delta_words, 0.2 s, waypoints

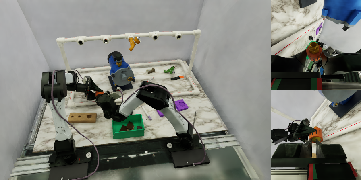R -217 762 729, -28 10 95, 61 79 9, 9. L -231 776 768, 91 38 19, 34 -92 20, 52. Camera 886, 0 70 72, 100 0 0

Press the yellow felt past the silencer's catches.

R right 8 down 8 near 5 cw 1 close 1 L left 1 up 2 away 2 tipaway 1 tipright 1 close 41
